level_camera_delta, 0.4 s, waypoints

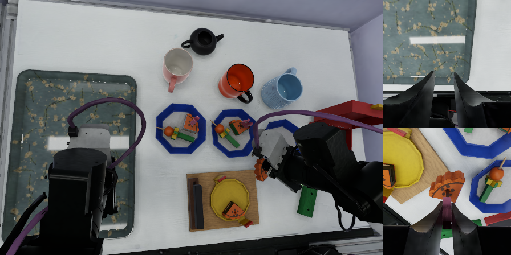R 327 555 -13, -22 96 15, 53 -2 85, 10. L -78 512 -40, -2 91 42, 100 0 3, 24. Camera 708, 21 97 15, 98 -21 0

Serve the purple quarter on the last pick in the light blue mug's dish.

R623507583502474502490 L500500500500500500501
